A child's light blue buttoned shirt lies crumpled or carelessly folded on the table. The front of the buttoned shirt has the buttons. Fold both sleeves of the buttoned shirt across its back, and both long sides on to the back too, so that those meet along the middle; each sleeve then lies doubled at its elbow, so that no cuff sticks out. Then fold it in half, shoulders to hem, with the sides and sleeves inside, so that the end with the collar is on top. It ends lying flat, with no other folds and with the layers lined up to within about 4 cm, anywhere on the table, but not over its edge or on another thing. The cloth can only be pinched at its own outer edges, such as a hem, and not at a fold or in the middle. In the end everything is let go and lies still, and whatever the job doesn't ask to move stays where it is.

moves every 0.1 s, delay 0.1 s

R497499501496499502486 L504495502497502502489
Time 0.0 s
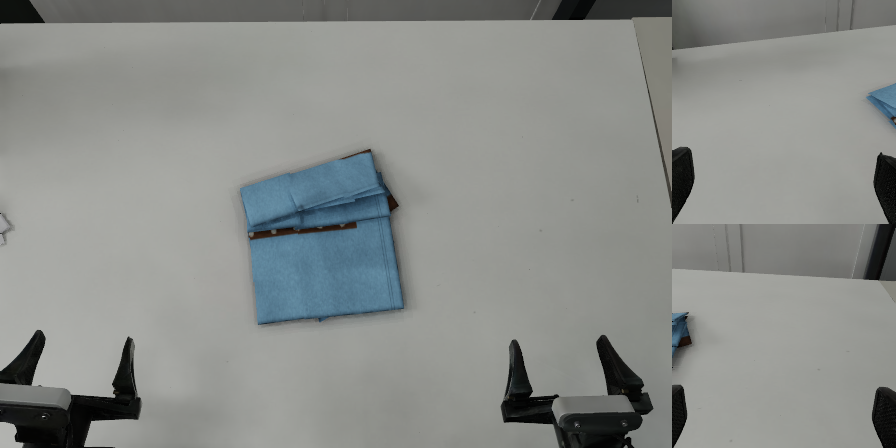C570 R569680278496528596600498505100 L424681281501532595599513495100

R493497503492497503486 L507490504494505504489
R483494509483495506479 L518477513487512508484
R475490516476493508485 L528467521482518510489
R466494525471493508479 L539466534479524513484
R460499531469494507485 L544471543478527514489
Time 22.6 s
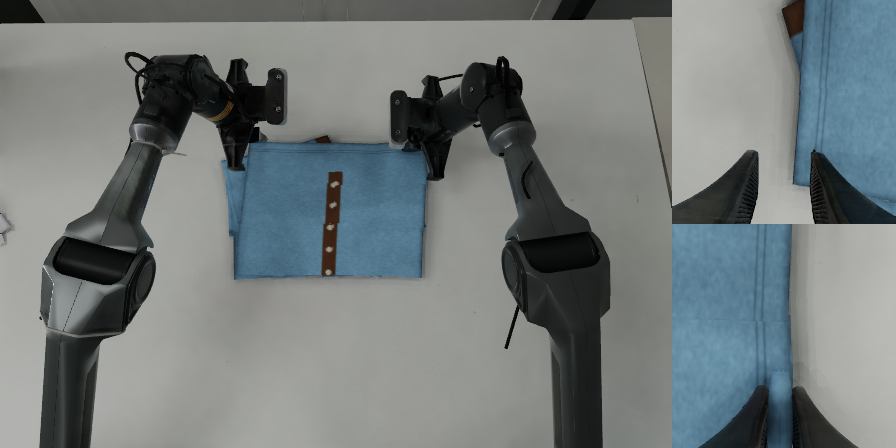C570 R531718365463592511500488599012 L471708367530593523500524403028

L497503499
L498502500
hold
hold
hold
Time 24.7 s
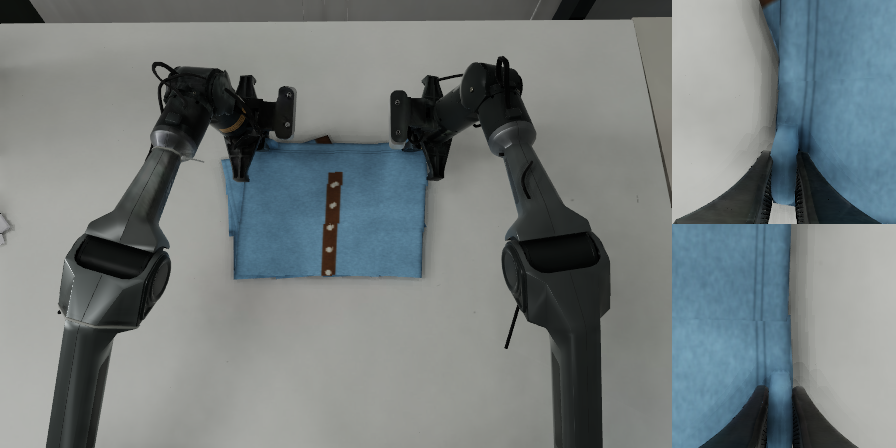C570 R531718365463592511500488599012 L471719366523596518496520402011

hold
hold
hold
hold
hold
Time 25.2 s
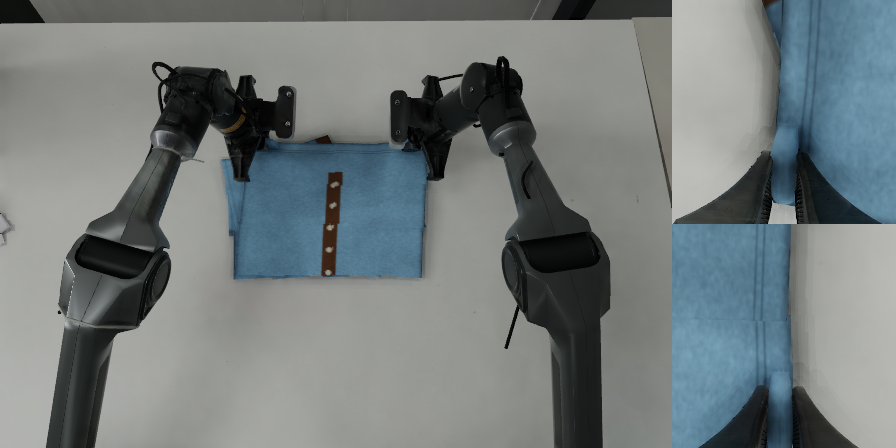C570 R531718365463592511500488599012 L471719366523596519497520402011

hold
hold
hold
hold
hold
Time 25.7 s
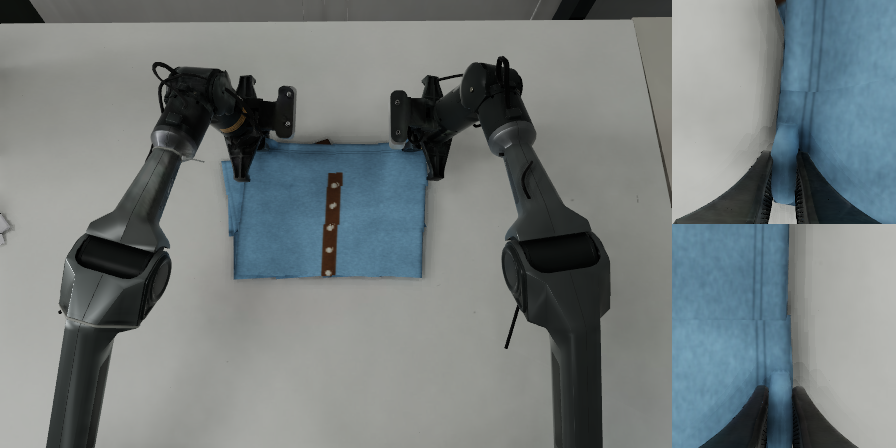C570 R531718365463592511500488599012 L471719366523596519497520402011

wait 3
R499492498501501499490 L500492499501500500490
R500484496502501499490 L500484497503500500490
R499466491507502497490 L499464492507499501490
R499451486511503495490 L499444489511498502490
R499440484516504494490 L499427489517498501490
R500435484520504494490 L498420488521498501490
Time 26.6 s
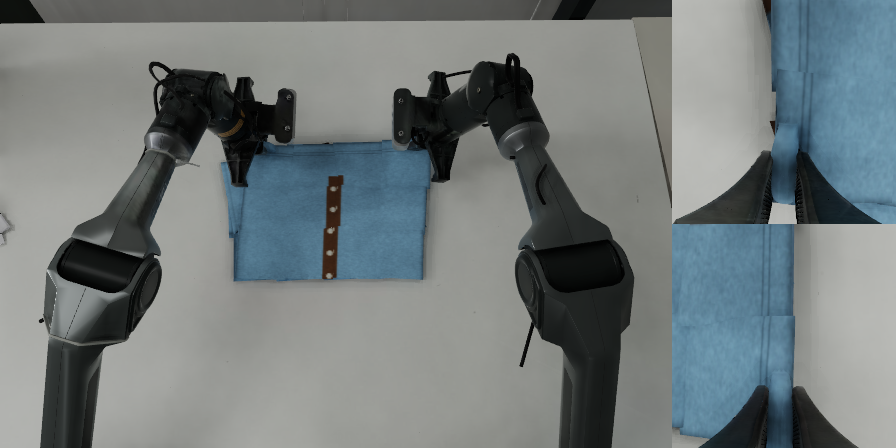C570 R532703360467593519502480598012 L471707360521595523497524403011

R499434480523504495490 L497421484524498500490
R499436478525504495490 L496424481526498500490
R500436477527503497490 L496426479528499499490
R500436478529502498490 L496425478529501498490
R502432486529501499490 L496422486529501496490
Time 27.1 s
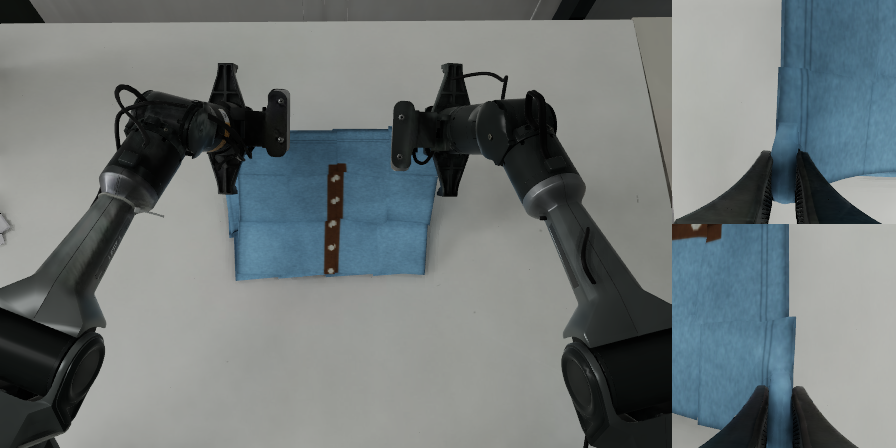C570 R532678350473585546503453588012 L470682352520585549498550413011

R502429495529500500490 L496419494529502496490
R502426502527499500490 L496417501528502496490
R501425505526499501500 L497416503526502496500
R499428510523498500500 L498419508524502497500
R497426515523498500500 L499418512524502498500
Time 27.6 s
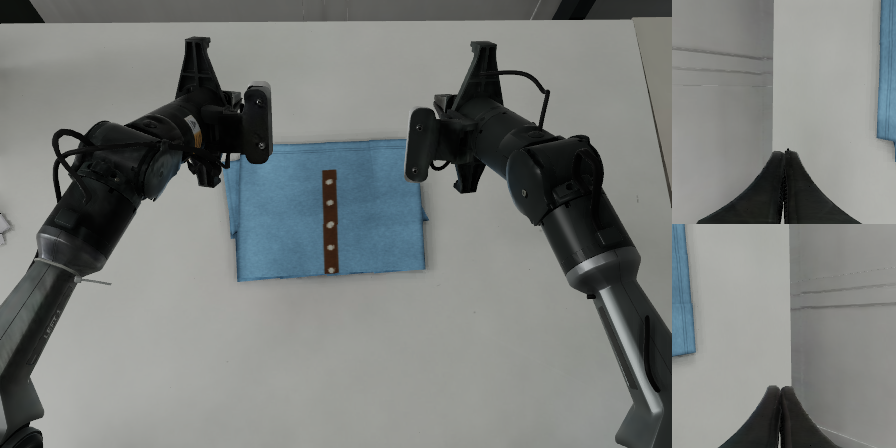C570 R533647347473562574503424565000 L469650350526562574499577436000

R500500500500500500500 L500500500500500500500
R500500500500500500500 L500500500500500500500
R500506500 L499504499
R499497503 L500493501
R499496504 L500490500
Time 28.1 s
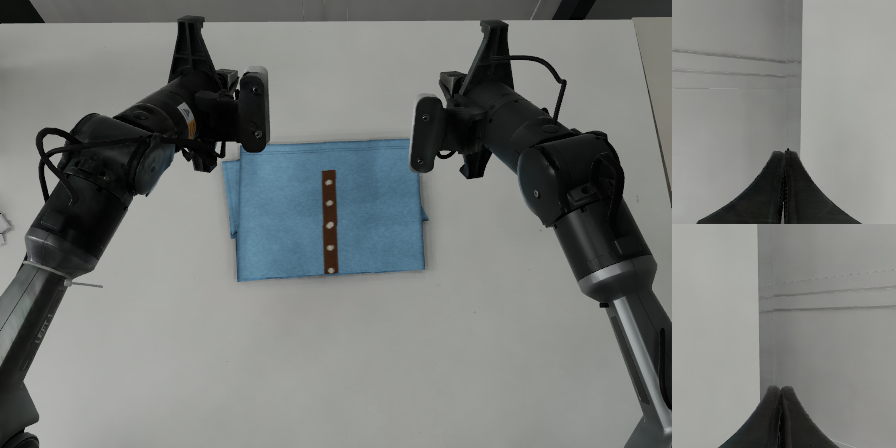C570 R533642348472558576502421561000 L470647352526559576498579439000

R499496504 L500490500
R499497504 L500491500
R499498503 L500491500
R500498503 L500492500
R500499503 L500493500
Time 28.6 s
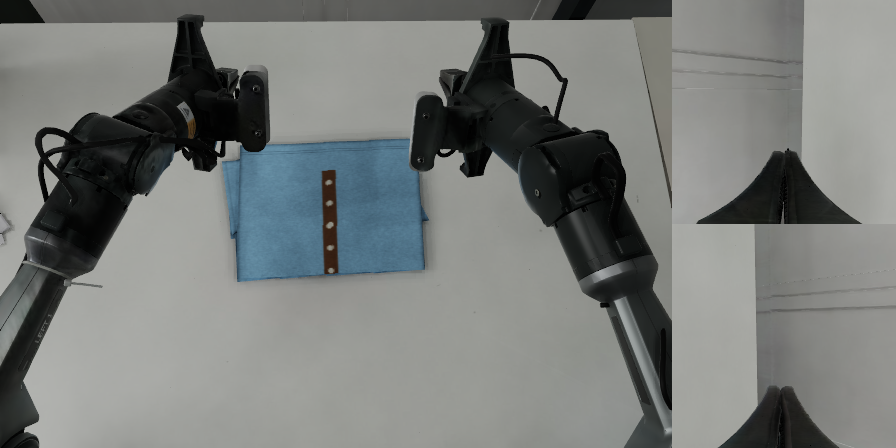C570 R533641348472557577502420560000 L470646352526559577498580440000

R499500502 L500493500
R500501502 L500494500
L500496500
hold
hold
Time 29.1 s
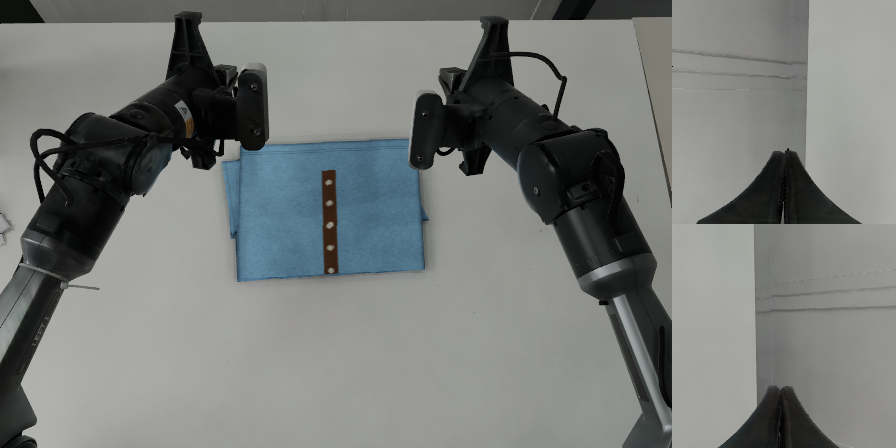C570 R533641349472557577502420560000 L470645352526558577499580441000

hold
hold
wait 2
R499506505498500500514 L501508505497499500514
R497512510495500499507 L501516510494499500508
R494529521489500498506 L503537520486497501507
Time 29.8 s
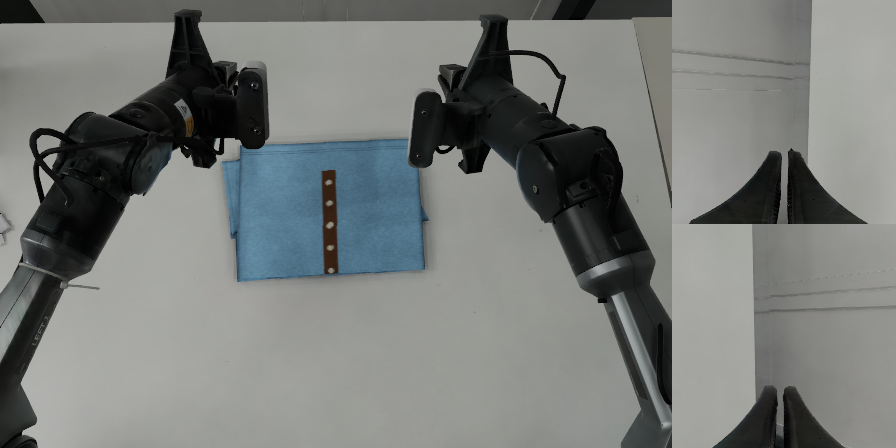C570 R532641350472557577502420560006 L470644353527557578499581441006

R492544528483500497500 L503560527479496502500
R492559531479500497507 L501578528473495502508
R493566529477499497506 L499585526471495502507
R493568524476499498509 L497587520471495501509
R494569520477499498506 L496586516471495501506
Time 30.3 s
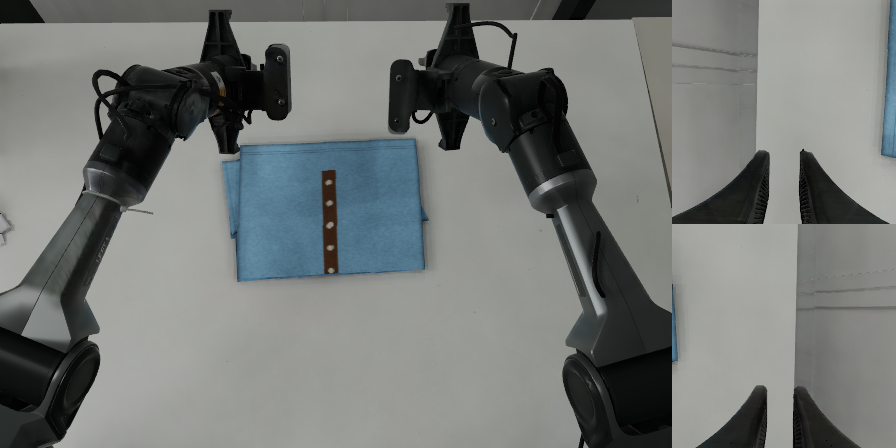C570 R529664364475576560499438578016 L473671364522578559502560420019

R494570514477498498508 L494582509473496501507
R495571511477498498506 L494578504474496501500
R497567505479498498505 L493565498478497501500
R498564500480498498500 L493554495481497500500
R499552496483498498500 L494538494486498500500
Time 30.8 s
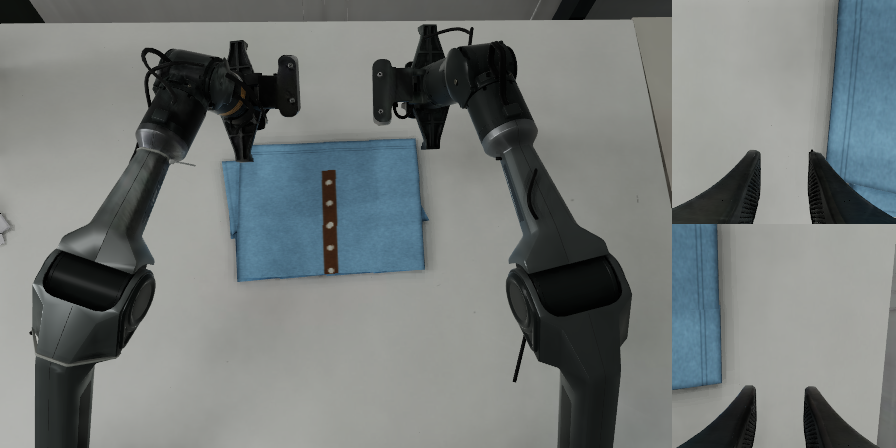C570 R528694371477591536496463593025 L472699367519592534506533406026

R499543494485498499500 L494527494489499500500
R499528493489498500500 L495516495493499500500
R499517493492499500500 L495510495495500500500
R499507493495499500500 L495507495496500500500
R499501495497499501500 L495506495496500501500
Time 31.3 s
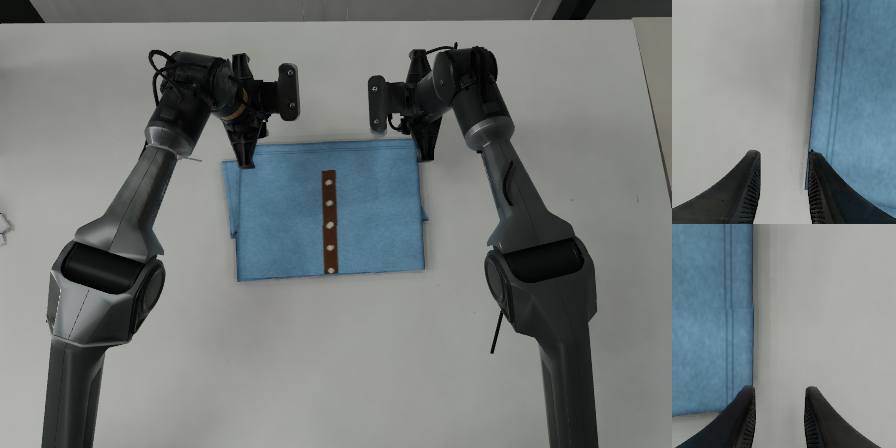C570 R528707370478595524495474597025 L472704367519594529507528404026

R499499495 L495507495496500501500
R499499495 L495506496496500501500
R499500495 L496506496497500501500
R499500495 L497504498
R499500496 L499502499
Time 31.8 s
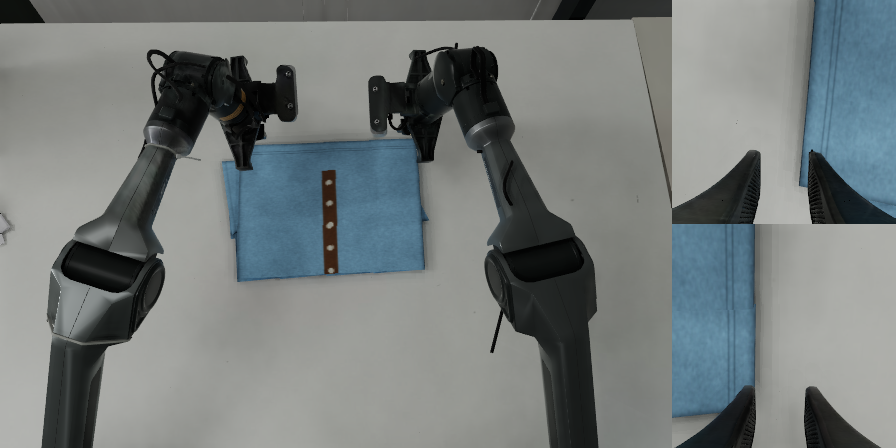C570 R528707370477595523495475597025 L470705366518595526507526404026

R499500497 L500502498
hold
hold
hold
hold
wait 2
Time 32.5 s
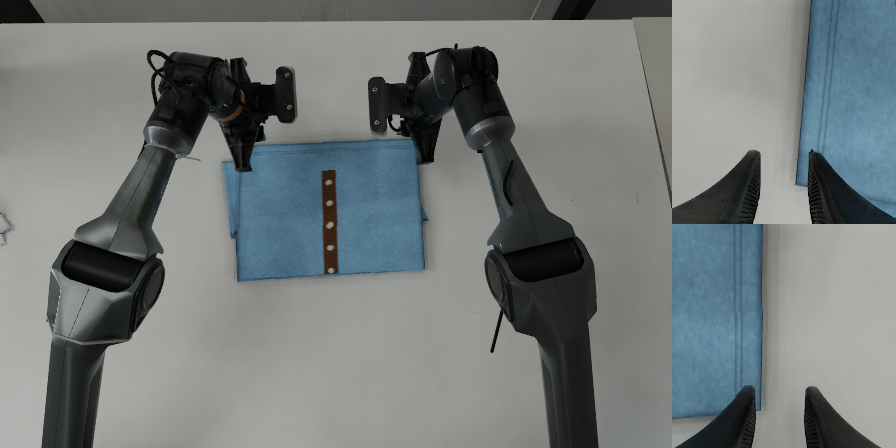C570 R528707369477595522495476597025 L470706365518595525507524403026

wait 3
R497506499499500499500 L500505501499501500500
R495512498 L499512500498502500500
R494519497497500499500 L499520499497503500500
R493525497497500499500 L498526498496503501500
R495529497496500499500 L497528498495502501500
R496527499497500499500 L497529498495501500500
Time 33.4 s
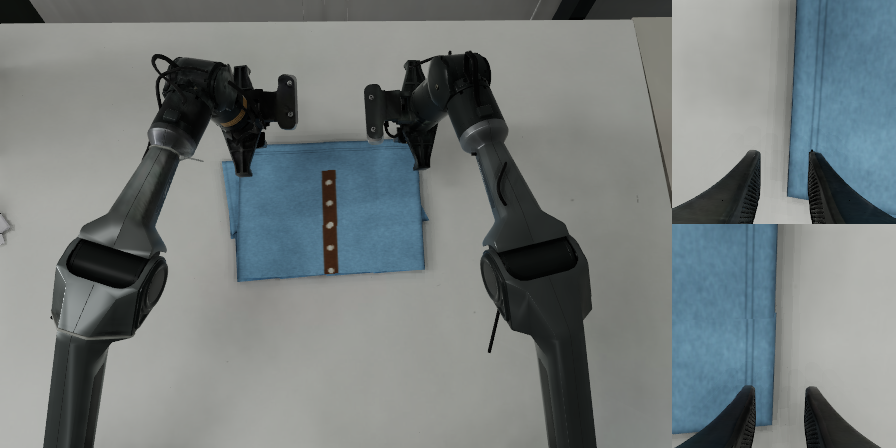C570 R527712368478596518494480598025 L470712365518596521504521402026

R498522500 L498522500497500500500
R497515502499500500500 L498514502
R497507503 L499506503
R497504503 L499503503
R497503501500500501475 L499503503500500499474
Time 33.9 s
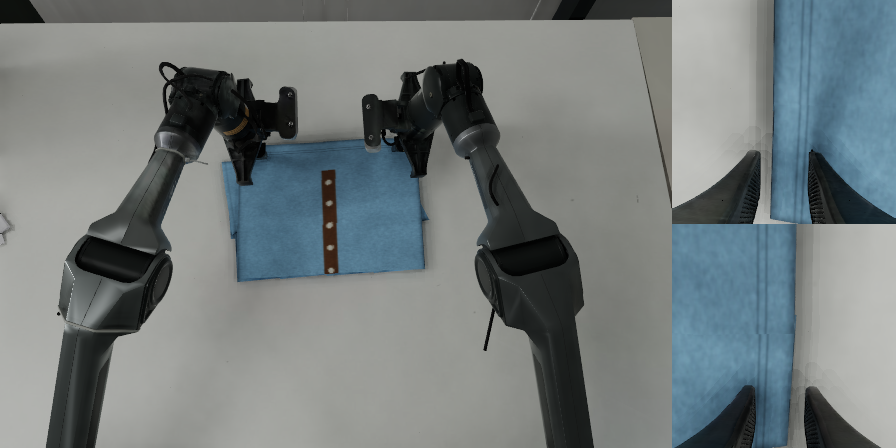C570 R527718368478596516494483598025 L470718364518597517503517402026

R497503500500501501475 L499503502500500499474
R498503500500501500488 L499503502500500500488
R499503500500500500489 L498502502500500500489
R499502500500500500489 L499502502500500500489
R499502500 L499501501500500500489
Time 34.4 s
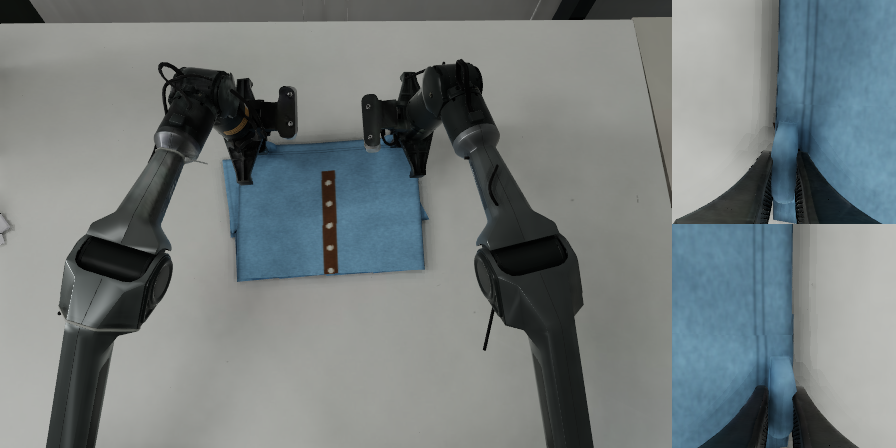C570 R526718368478596515494483598012 L470719364519597518503517402011

R499502500
R499502500
hold
hold
hold
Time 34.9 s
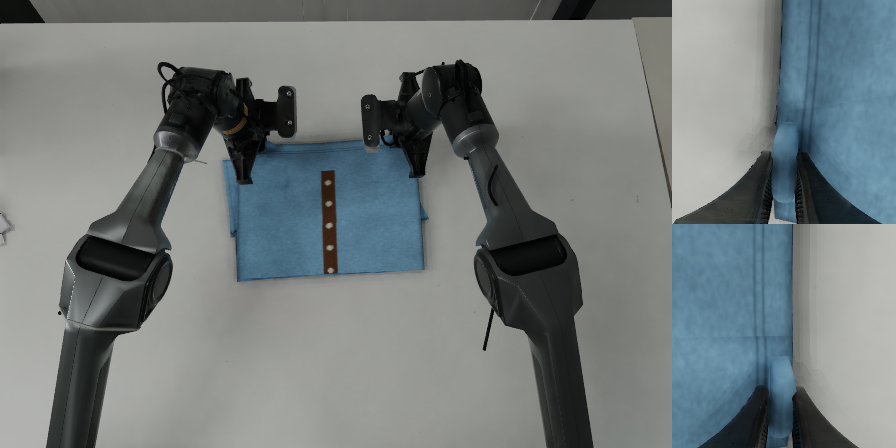C570 R526719368478596516494483598012 L470719364519597518503517402011

hold
hold
hold
hold
hold
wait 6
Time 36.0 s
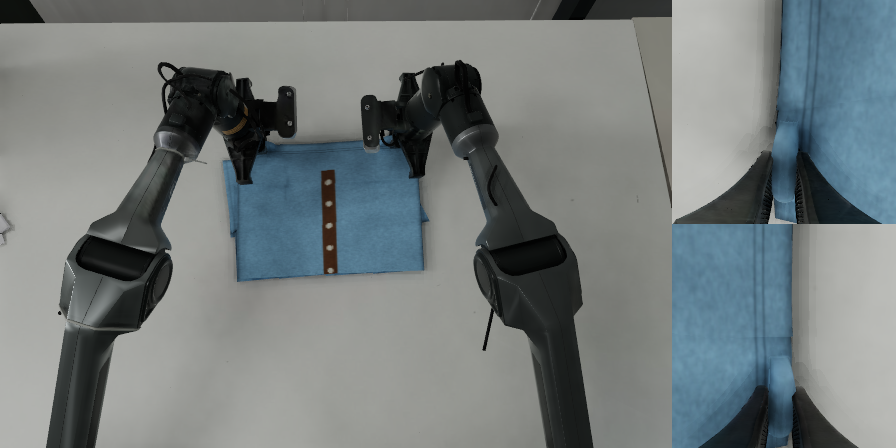C570 R526719368478596515494483598012 L470719364519597518503517402011

hold
hold
hold
hold
hold
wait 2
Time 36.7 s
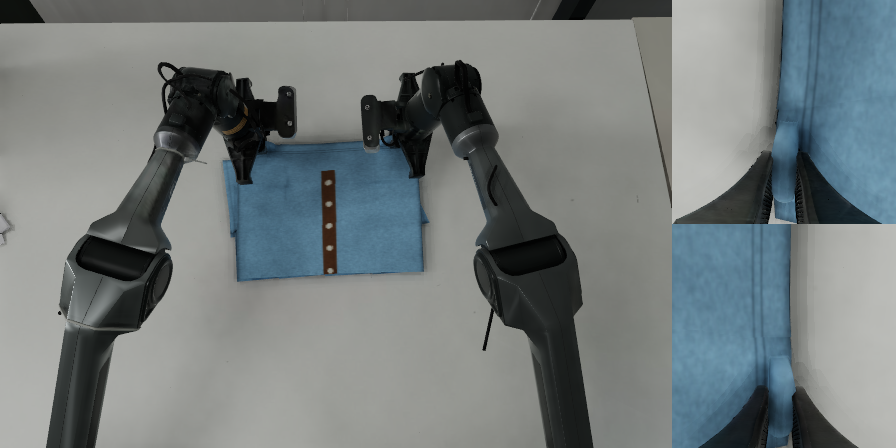C570 R526719368478596515494483598012 L470719364519597518503517402011

hold
hold
hold
hold
hold
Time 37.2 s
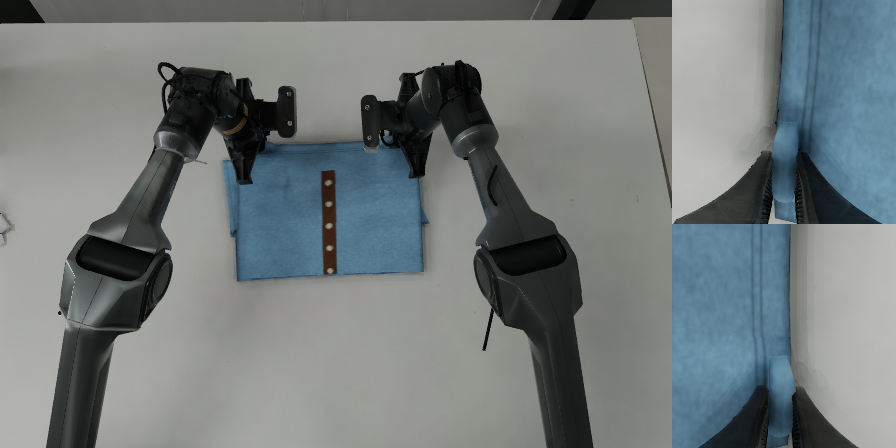C570 R526719368478596515494483598012 L470719364519597518503517402011

hold
hold
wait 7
R501494498501501499490 L500496500502500501490
R501488496502502499490 L501490500503500501490
R503472490505503498490 L503476499508500502490
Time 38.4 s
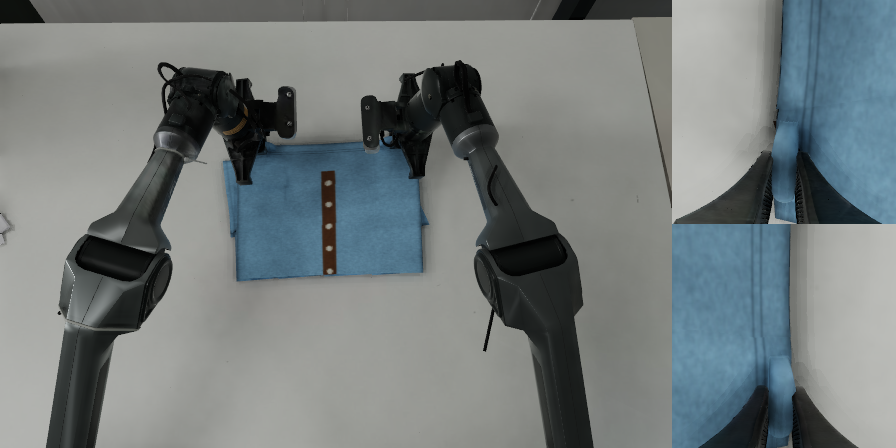C570 R526719366478596515495483598012 L469719364518597517504517401011

R505457486508504498490 L505462500513501502490
R505444485512505498490 L505450499517502502490
R504438485515505499490 L507443497519502502490
R504438484517504499490 L506441492519502501490
R503440483518503500490 L503440488520502501490
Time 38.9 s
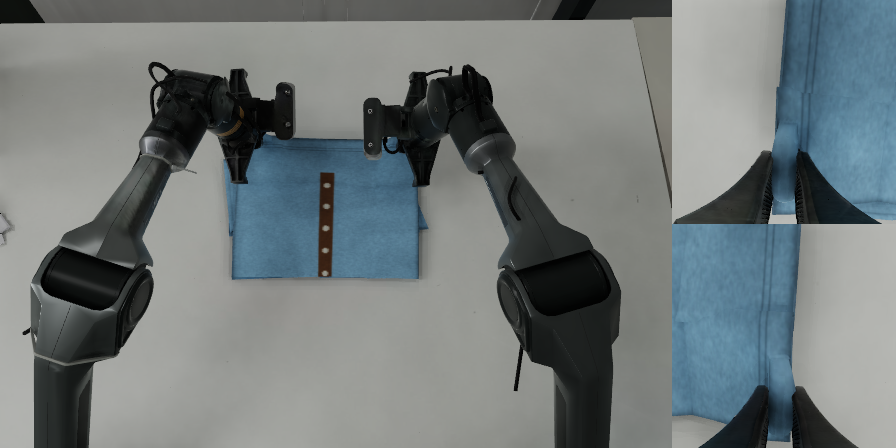C570 R528701358482594528500471596012 L470702361517593533501533406011

R502445485518502500490 L501445485519502500490
R501450487517501501490 L501450485517502500490
R500462492513501501490 L501463489513501500490
R500471496510500501490 L501473493510500499490
R501481500507500501490 L502483497507500499490
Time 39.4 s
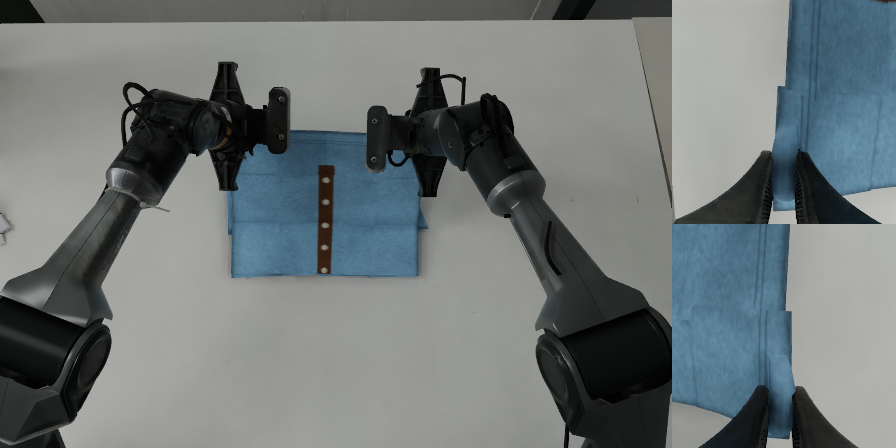C570 R527684353482587545502455589012 L469686355518586548498549413011

R501488501504500500490 L503489500505500500490
R501491502503500500490 L503492502504500500490
R501492502 L503492502504500500490
R501492502 L503492502504500500490
R501492502 L503492503504500499490
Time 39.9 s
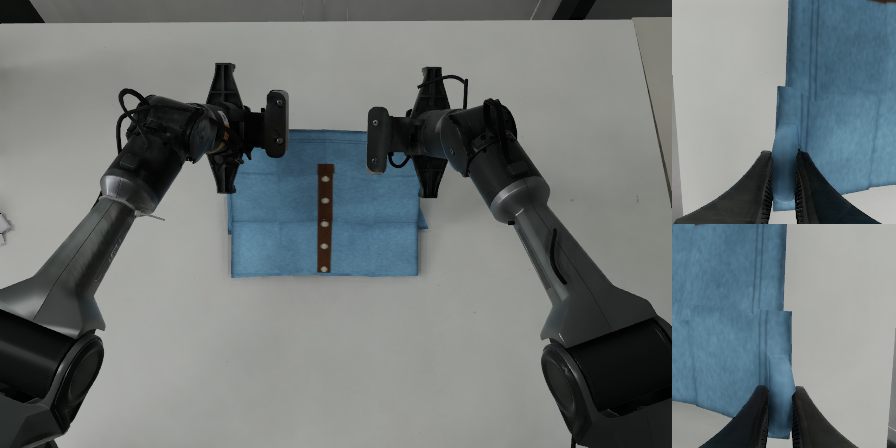C570 R527683352482587546502453588012 L469685354518585550498551414011

R501493502 L503493502503500499490
R501494502 L502496501
R501497501
R501498501
hold
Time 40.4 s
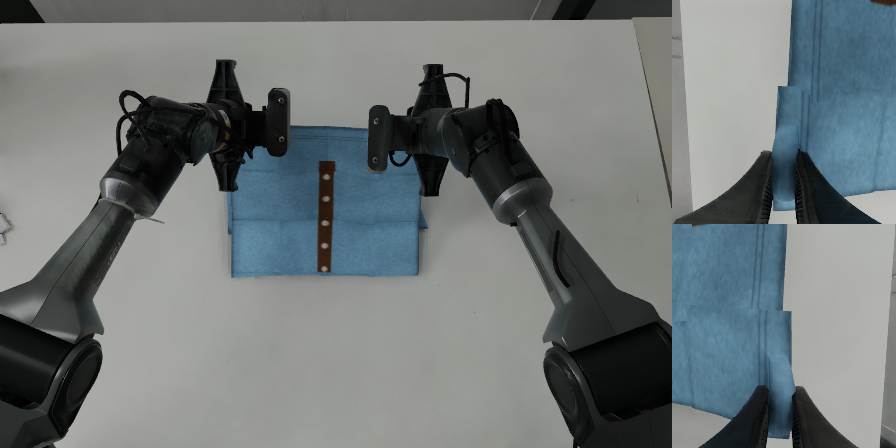C570 R528681353482586548502452587012 L470683355518584552499553415011

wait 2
R501493498502500500490 L500494498502500500490
R501488496504500500490 L500488496503500500490
R501473490508499501490 L500472490508501499490
R501462486511499502490 L500460486511502498490
R501452485514498502490 L500449487515502497490
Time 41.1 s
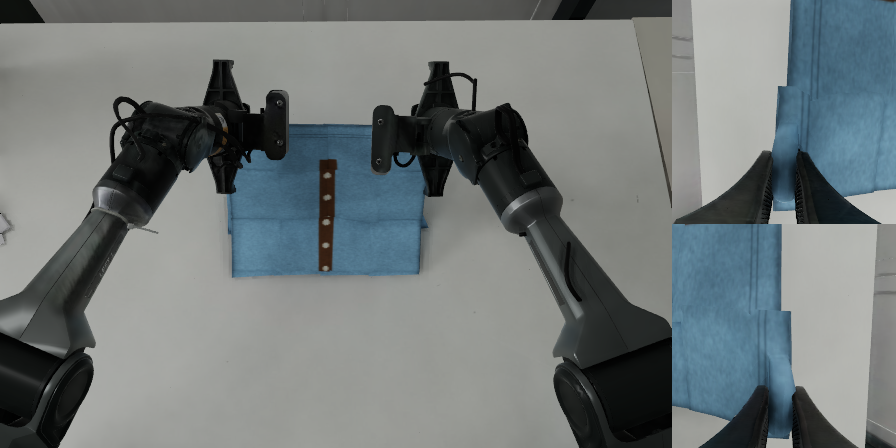C570 R528675351481583553502446584012 L470678353519581556499557418011

R501446488516498502490 L499444490517502497490
R501445493516498502490 L499443496517502497490
R500445497516498502490 L498442500517502497490
R500446500516498501490 L499443502517502498490
R499444503517497501490 L499441504517502499490
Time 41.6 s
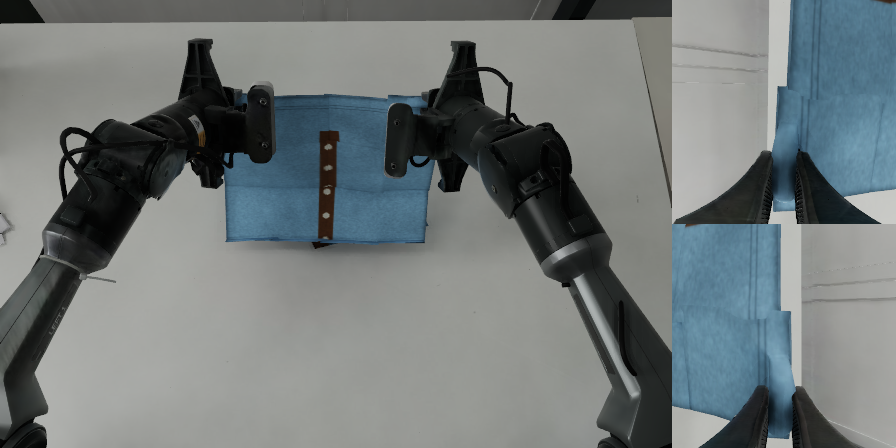C570 R530651348477567571502428569012 L469653350524564573500575434011

R498441509517497500490 L499440510517502500490
R498441513517497500490 L500440514517503500490
R499447515515498499490 L500446516515502500490
R500454516513499499490 L499452517514501500490
R501465516510499499490 L498464517511500500490
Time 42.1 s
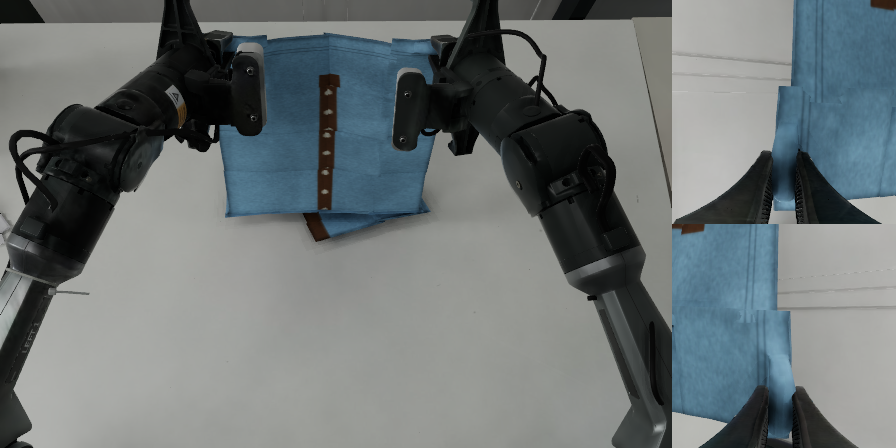C570 R529627352474549583501414551012 L471629354528545585500588453011

R501475516508500499490 L497475518508500501490
R501486513505500499490 L497485515505500502490
R500492510503500499490 L497491512504500502490
R500497508 L497497509
R500499506 L496500507
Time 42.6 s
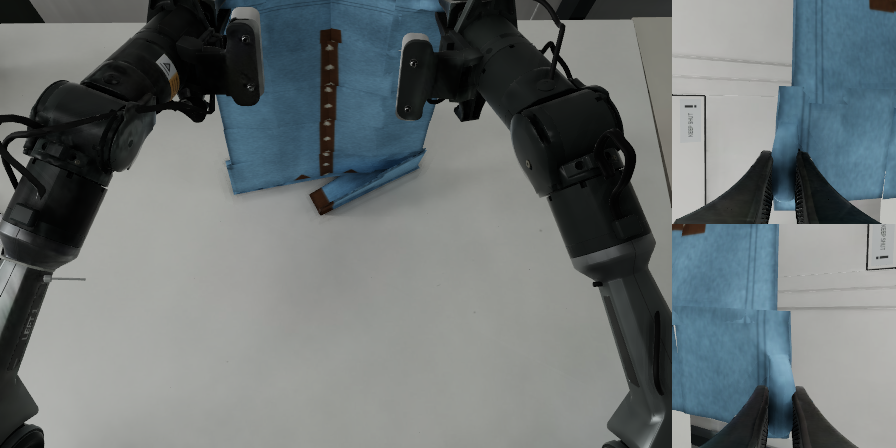C570 R529620356474543587501410544012 L471621358529539588499592460011

R500501505 L496501506
R501502504 L497500506
R501502504 L497500505
R501503504 L497500505
R500502503 L497501504
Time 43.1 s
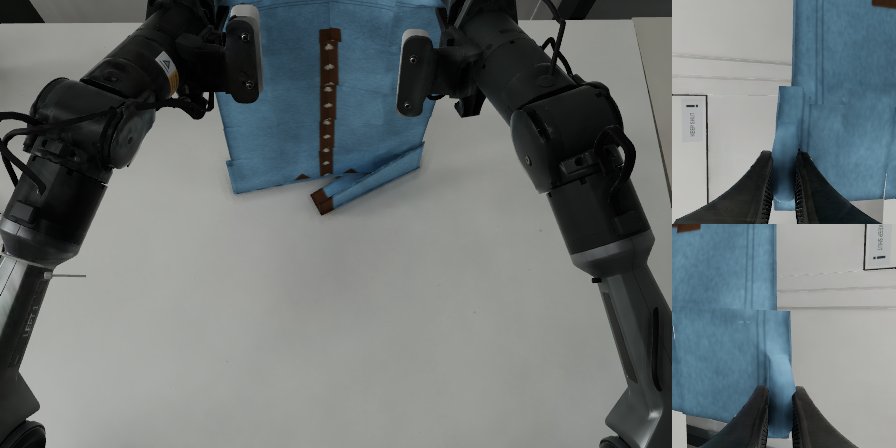C570 R529620356474542587501410544012 L471621359528538588498592460011

R500502501 L499500503
hold
hold
hold
hold
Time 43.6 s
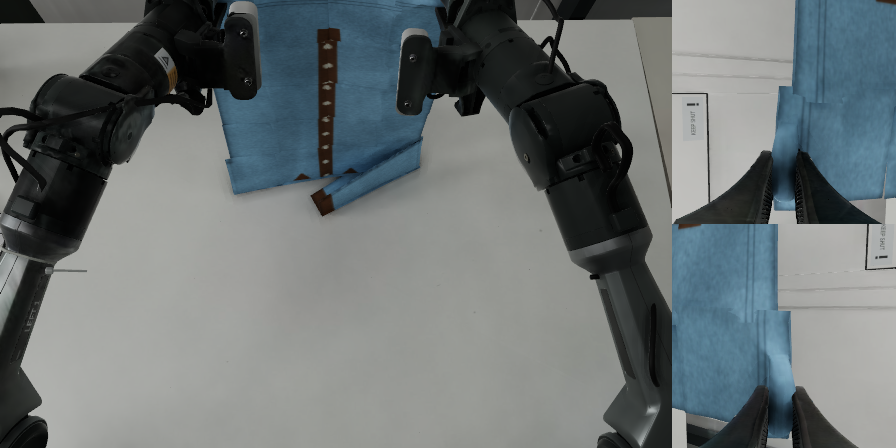C570 R529620357475543587500410544012 L470622360528538588498592461011

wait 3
R500500495 L500501495
R501500490 L501501489499500499490
R502501476498499500490 L502502475497501499490
R502501463 L502502462497502499490
R500507451496498502490 L504508450495502498490
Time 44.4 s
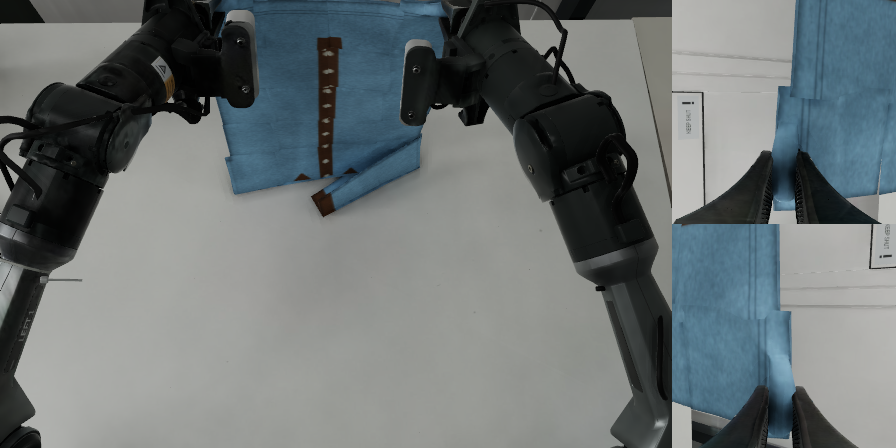C570 R531621351475544586499411545012 L469622355528540587499591459011

R499514445494498503490 L505515443493503498490
R498523446491498503490 L504524443491503498490
R497530447489498503490 L503531445489502498490
R497537449487499502490 L501537447486501499490
R498542450485499501490 L499541449484500500490
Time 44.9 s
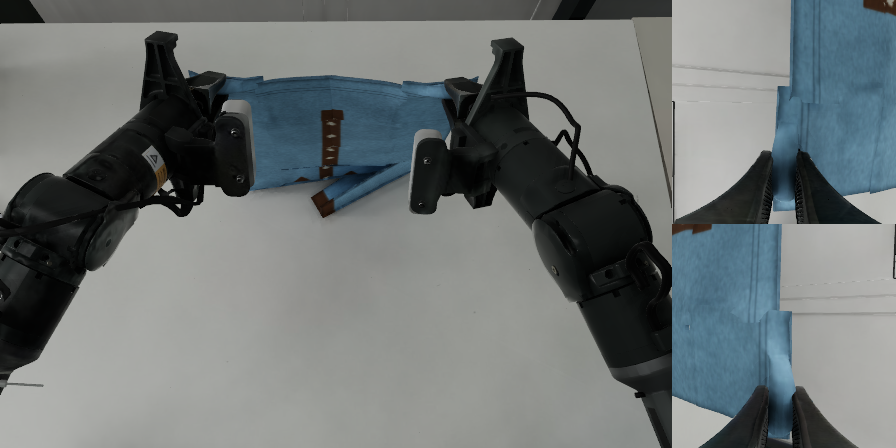C570 R530629330471551581500416554012 L471631333533548581500586449011

R499545451483500501490 L497545450484500501490
R500546451483500500490 L496547451484500502490
R500545450483500501490 L495546450483501502490
R501544449483500501490 L495544449483501501490
R500544449482500501490 L496544448482501500490
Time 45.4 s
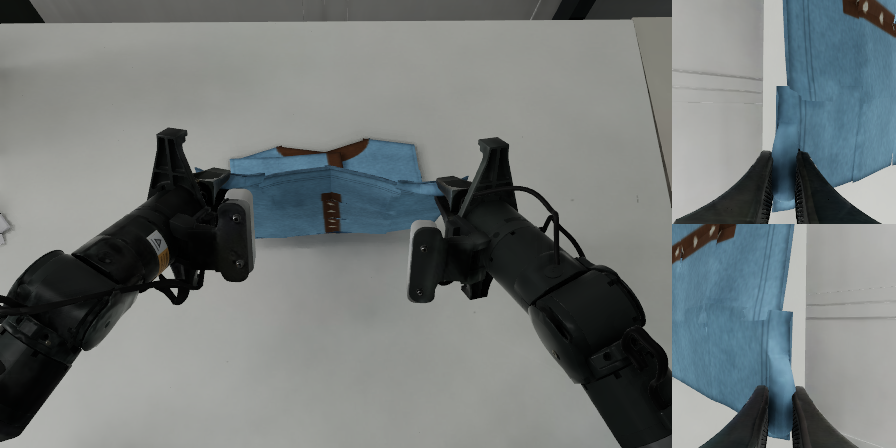C570 R530646311470566568500428570012 L469647314532564569498574433011

R499544449481499502490 L499545447481501499490
R498547452480500501490 L500548449480501500490
R497550454480500500490 L501551452480501501490
R497551456480501499490 L501552454480500503490
R496552455481501498490 L502553454481499503490
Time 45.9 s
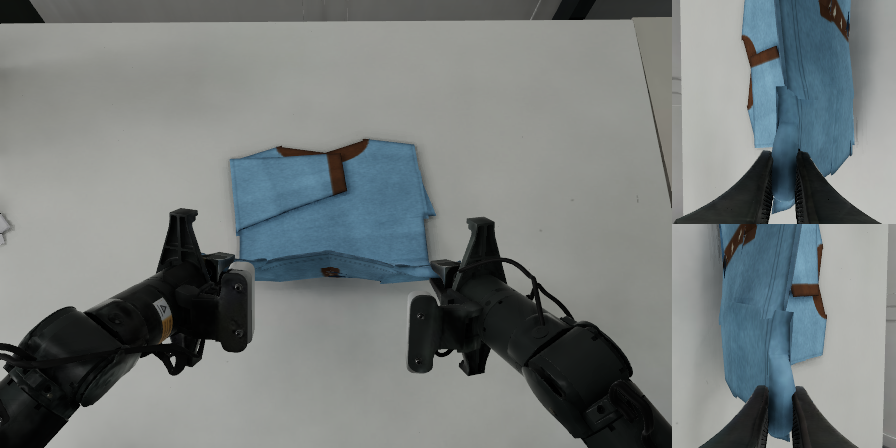C570 R530664293469580551500446584012 L470665295533579552496556417011

R497550454481502498490 L501552453481497504490
R498549453481504498490 L499550452482496504490
R501548453481504497490 L495548452483496505490
R504547452482504496490 L492547453484497506490
R503546456485504496490 L493545457486498506490
